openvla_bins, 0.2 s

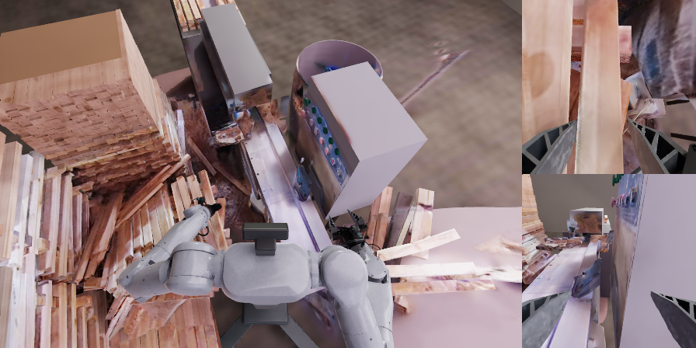R 318 164 1097, -24 -71 66, 96 -25 9, 78. L -244 179 1374, 8 -2 100, 91 -40 -8, 47. Camera 1206, -2 -48 -88

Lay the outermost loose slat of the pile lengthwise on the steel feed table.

128 128 128 128 128 128 255 128 128 129 128 127 128 17
